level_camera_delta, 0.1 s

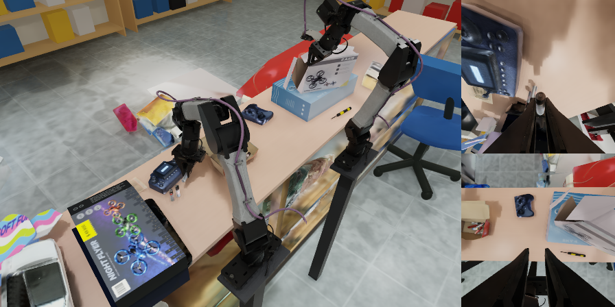R 315 553 1166, -35 88 31, 68 1 73, 23. L -151 783 785, -15 96 -22, 96 9 -27, 12. Camera 857, 0 66 75, 100 0 0

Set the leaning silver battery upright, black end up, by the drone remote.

R500500500500500500500 L493488503520479514488
